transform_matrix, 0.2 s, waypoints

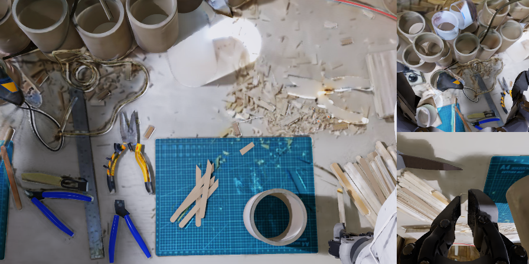R 175 -239 59, 18 0 -98, -1 100 0, 8. L 457 335 372, 78 -24 -57, -28 -96 2, 120. Camera 218 20 952, 17 -1 -98, -3 -100 0
right matrix: -0.983 -0.005 0.182 0.175 -0.006 1.000 -0.001 -0.239 -0.182 -0.002 -0.983 0.059; gripper: 0.008
left matrix: 0.556 -0.281 0.782 0.457 -0.145 -0.959 -0.242 0.335 0.818 0.021 -0.575 0.372; gripper: 0.120

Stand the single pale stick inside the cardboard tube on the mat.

right matrix: -1.000 -0.004 0.000 0.191 -0.004 1.000 0.000 -0.235 0.000 0.000 -1.000 0.112; gripper: 0.000
